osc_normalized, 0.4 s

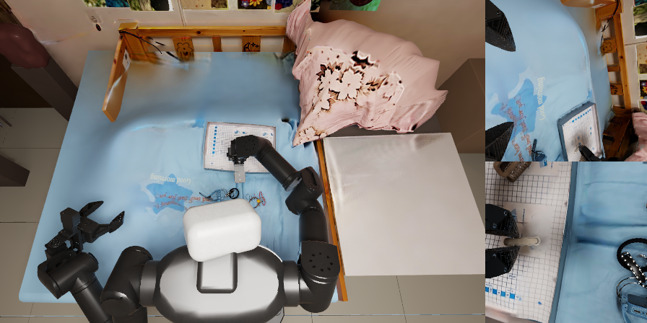R 561 -19 105, 33 7 -94, -10 99 4, 13. L 272 436 279, 76 -34 -56, -39 -92 2, 92. Camera -1 -46 1320, 40 -1 -91, 0 -100 1

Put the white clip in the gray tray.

[0.022, 0.007, -0.170, 0.005, -0.002, -0.006, 0.85, 0.000, 0.000, 0.000, 0.000, 0.000, 0.000, -1.00]
